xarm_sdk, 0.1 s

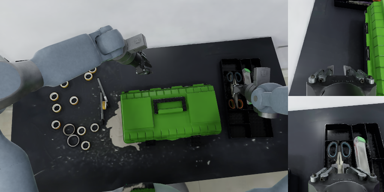R 451 -440 45, 44 -5 -89, -12 -99 0, 13. L 543 -89 97, 4 -47 -88, -100 -8 0, 27. Camera 145 -18 1014, 30 -3 -95, -11 -99 0
right.set_servo_cartesian([451.1, -439.8, 45.2, -180.0, -26.6, -6.7])
right.set_gripper_position(108)
left.set_servo_cartesian([543.3, -89.0, 97.3, 179.9, -28.1, -85.2])
left.set_gripper_position(220)

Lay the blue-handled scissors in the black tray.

right.set_servo_cartesian([453.3, -442.0, 38.9, -180.1, -26.8, -6.9])
right.set_gripper_position(0)
left.set_servo_cartesian([543.2, -88.9, 97.2, 179.9, -28.0, -85.1])
